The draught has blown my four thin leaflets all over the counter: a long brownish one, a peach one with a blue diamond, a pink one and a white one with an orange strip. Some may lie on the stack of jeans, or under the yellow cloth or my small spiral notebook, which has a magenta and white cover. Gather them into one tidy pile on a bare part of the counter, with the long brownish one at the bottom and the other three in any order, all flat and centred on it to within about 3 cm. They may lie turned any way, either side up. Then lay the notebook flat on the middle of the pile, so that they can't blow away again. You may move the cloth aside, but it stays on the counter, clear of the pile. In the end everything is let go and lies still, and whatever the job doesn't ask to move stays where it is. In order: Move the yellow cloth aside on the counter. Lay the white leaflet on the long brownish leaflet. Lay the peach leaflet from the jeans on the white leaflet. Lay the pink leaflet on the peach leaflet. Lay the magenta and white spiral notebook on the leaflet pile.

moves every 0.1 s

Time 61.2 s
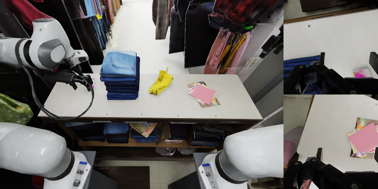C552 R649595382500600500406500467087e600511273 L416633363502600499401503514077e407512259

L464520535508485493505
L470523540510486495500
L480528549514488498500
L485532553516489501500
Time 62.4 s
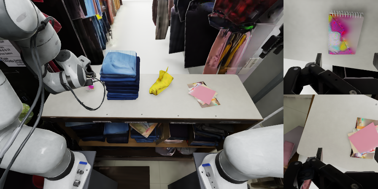C552 R649595382500600500406500467087e600511273 L401662411489589545403500476086e418522318

hold
hold
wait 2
L498511503
L497524507
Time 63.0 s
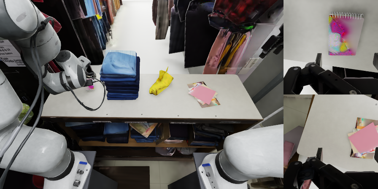C552 R649595382500600500406500467087e600511273 L400664411489589545403500476086e417523320

L496530509
L498527509
L501517506
L500515504
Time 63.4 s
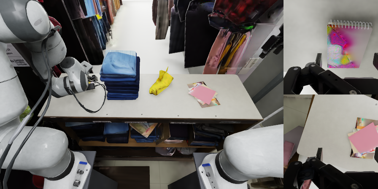C552 R649595382500600500406500467087e600511273 L400674414488589545403500475086e415530329

L499511502
L500508502
L500503502501500500486
L500502502501500500486
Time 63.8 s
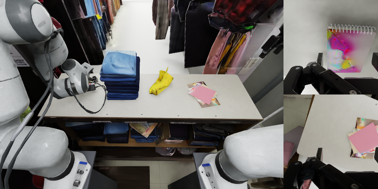C552 R649595382500600500406500467087e600511273 L400676414488588545403500476078e414532332

L499502501500500500489
hold
hold
hold
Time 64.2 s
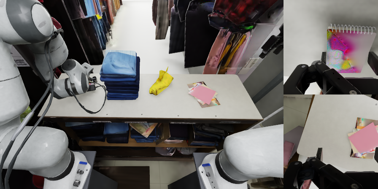C552 R649595382500600500406500467087e600511273 L399676414488588545403500476072e414532332

hold
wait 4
L500500500500500500468
L500500500500500500468
L500498500500500500472
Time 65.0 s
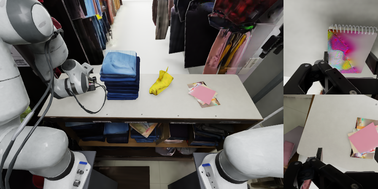C552 R649595382500600500406500467087e600511273 L399676414488588545403500476065e414532331

L500497499500500500475
L500483499500500500475
L501470499500500500475
L501461498
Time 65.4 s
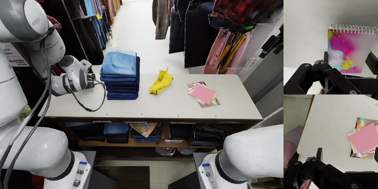C552 R649595382500600500406500467087e600511273 L399668415489588546403500475065e415528327

L501463497
L500480497
L501494498
L500503498
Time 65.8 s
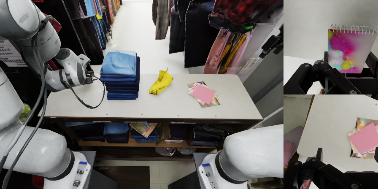C552 R649595382500600500406500467087e600511273 L399661414489589545403500475065e417522319

hold
hold
hold
L503470501501506500490
L506441501501512500490
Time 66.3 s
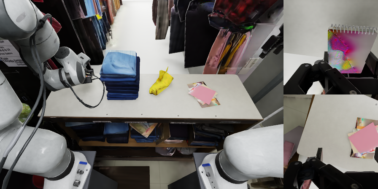C552 R649595382500600500406500467087e600511273 L400654416490588547402499481065e416520314

L507424498499515499490
L507430495498515499490
L506438499500514500490
L509437500500514500490
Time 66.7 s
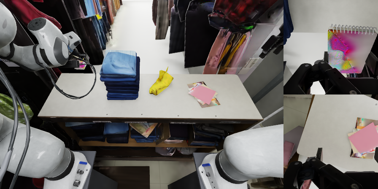C552 R649595382500600500406500467087e600511273 L404624415502587548400500503065e409511288

L516442498500513500490
L519447498499513500490
L531460496499512500490
L538466496499511500490
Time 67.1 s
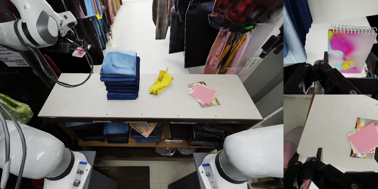C552 R649595382500600500406500467087e600511273 L414603415511588547402500522065e406510274

L549477493500510500490
L553484492500510500490
L561492490499509500490
L565494491499508500490
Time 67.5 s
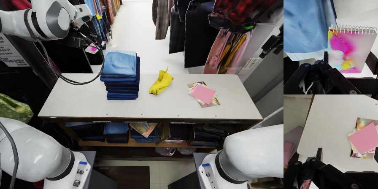C552 R649595382500600500406500467087e600511273 L439597411518588545407500536065e406511271

L567495491500508500490
L566496492500508500490
L566496492499508500490
L566495493499508501490
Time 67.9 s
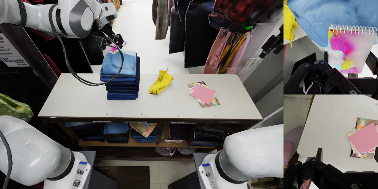C552 R649595382500600500406500467087e600511273 L468595407523588542412500548065e410510275

L566497493499507501490
L565499493500507500490
L563505493500508500490
L562509494500508500490
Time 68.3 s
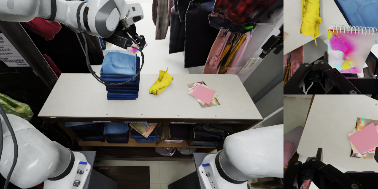C552 R649595382500600500406500467087e600511273 L495595404528588538419500559065e418511282

L561518495500507500490
L560522495500506500490
L557530496500506500490
L556534497500506500490
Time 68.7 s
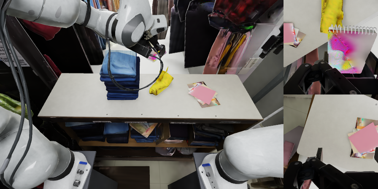C552 R649595382500600500406500467087e600511273 L521606401532588535426500567065e428514294

L556538497500506500490
L556539497500506500490
L555538497500506500490
L555538497501506500490
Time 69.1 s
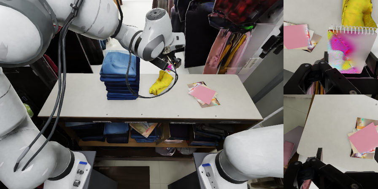C552 R649595382500600500406500467087e600511273 L544623399535588531433500574065e442522307

L556538497501506500490
L556538496500505500490
L555539497500505500490
L555539497501505501490
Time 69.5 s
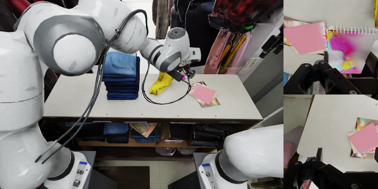C552 R649595382500600500406500467087e600511273 L567639396538588528439500580065e458536316

L556539497501505500490
L557538497500504500490
L555538498500504500490
L555538497500505501490
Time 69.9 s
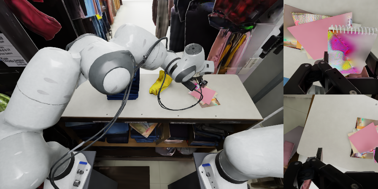C552 R649595382500600500406500467087e600511273 L591656393540588525445500584065e472557321

L547532498500504501490
L539526500500503500490
L524514502
L516509500500502500490
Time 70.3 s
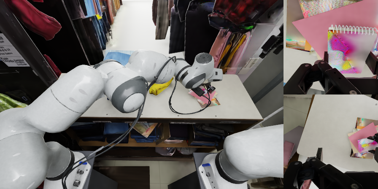C552 R649595382500600500406500467087e600511273 L605666392541588524449500586065e480578321

L506512501
L502519502
L499520502
L500513501
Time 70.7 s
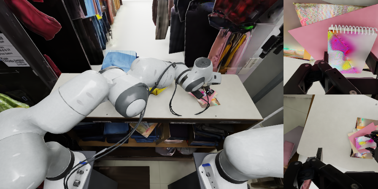C552 R649595382500600500406500467087e600511273 L605673392541588523450501586065e481584321

L500505501
L500503501
L500503501
hold
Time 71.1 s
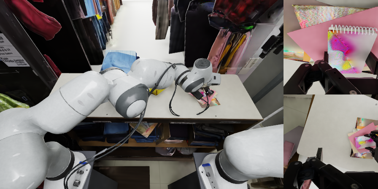C552 R649595382500600500406500467087e600511273 L606674392541588523450501586065e481585321

hold
hold
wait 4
L500501500501500500523
L500501500500500500523
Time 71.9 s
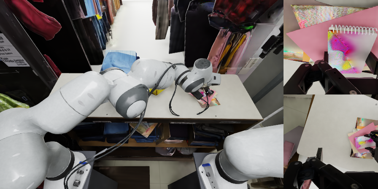C552 R649595382500600500406500467087e600511273 L606674392541588524450500587069e481585321

L500497500500499500523
L500494501500500500515
L492476496500500500506
L485461491
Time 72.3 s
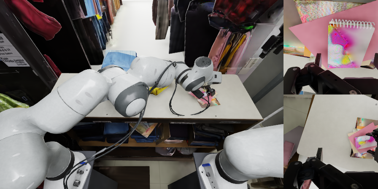C552 R649595382500600500406500467087e600511273 L605668392541588524450500586088e480579321

L474454486
L470460484
L468469481
L468470480
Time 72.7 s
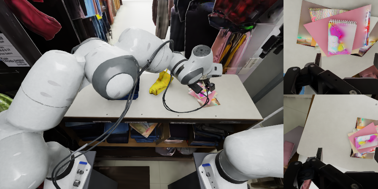C552 R649595382500600500406500467087e600511273 L594651386541588524449500586088e472554318

L467468480
L467468481
L475478486
L483487490
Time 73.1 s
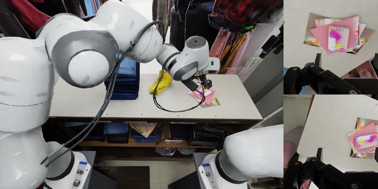C552 R649595382500600500406500467087e600511273 L583639380540588524449500586088e463539313

L494497495
L498500497
hold
hold
hold
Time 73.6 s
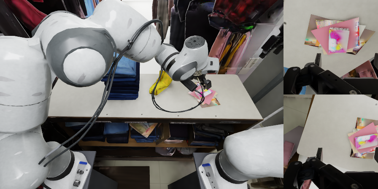C552 R649595382500600500406500467087e600511273 L582639379541588524449500586088e462537313

hold
hold
hold
hold
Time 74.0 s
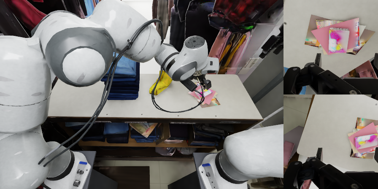C552 R649595382500600500406500467087e600511273 L582639379541588524449500586088e462537313

hold
hold
hold
hold
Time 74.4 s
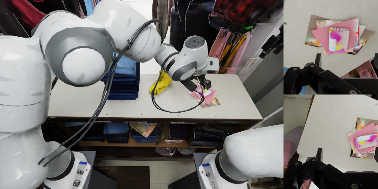C552 R649595382500600500406500467087e600511273 L582639379541588524449500586088e462537313

hold
hold
hold
hold
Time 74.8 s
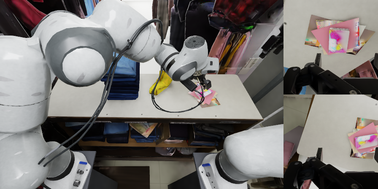C552 R649595382500600500406500467087e600511273 L582639379541588524449500586088e462537313

done
